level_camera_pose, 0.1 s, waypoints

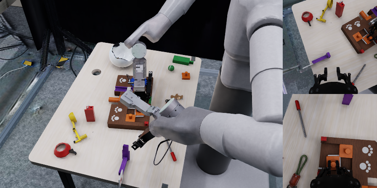R -6 936 810, 1 87 -49, -100 1 0, 14. L -7 832 573, -42 87 28, 56 0 83, 28. Camera 984, 0 72 69, 100 0 0
R499734452501587451400501500014 L498708393458587528556500583028

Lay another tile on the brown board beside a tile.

R495734453500588452400500501010 L498708393459587528556500583027
